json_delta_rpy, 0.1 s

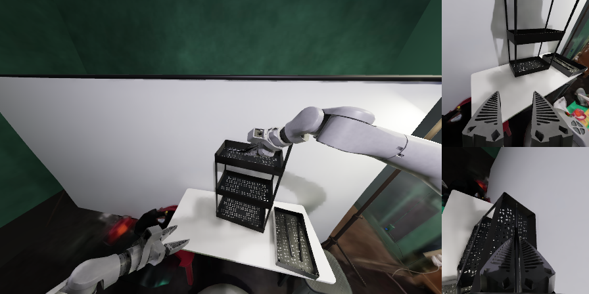R 590 -116 558, 67 32 -67, 73 -17 66, 10. L 375 217 203, 63 -50 -59, -63 -78 0, 89. Base. Camera 54 22 884, 87 0 -49, 0 -100 1

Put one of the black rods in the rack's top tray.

{"right": {"position": {"x": 8.7, "y": -1.7, "z": -6.5}, "rotation": {"roll": -0.6, "pitch": 0.0, "yaw": -0.6}, "grip": 0.04}, "left": {"grip": 0.75}}
